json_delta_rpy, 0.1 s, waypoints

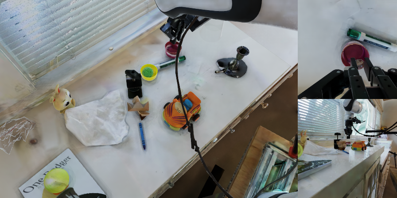R 539 -280 87, 2 0 -100, 25 97 0, 17. Camera 323 208 666, 25 -38 -89, -84 -55 0

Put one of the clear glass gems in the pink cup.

{"arm": {"position": {"x": 2.5, "y": -4.1, "z": -4.5}, "rotation": {"roll": 0.1, "pitch": 1.1, "yaw": -1.9}, "grip": 0.00}}
